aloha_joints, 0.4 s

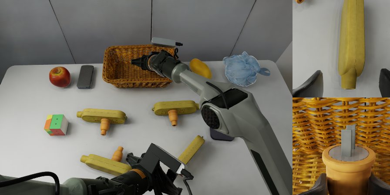R joints 30 153 -127 -30 27 51, 593 -11 63, 68 17 -72, 7 -98 -17, 30. L joints -77 100 -38 -57 -20 21, 164 -54 104, 43 -55 -72, -61 -76 21, 55. Camera 9 3 687, 55 0 -83, 0 -100 0
[-1.336, 1.752, -0.666, -0.988, -0.348, 0.364, 0.55, 0.517, 2.678, -2.210, -0.516, 0.467, 0.891, 0.30]

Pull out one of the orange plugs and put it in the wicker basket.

[-1.212, 1.773, -0.715, -0.751, -0.231, 0.090, 0.56, 0.518, 2.732, -2.255, -0.555, 0.425, 0.937, 0.48]
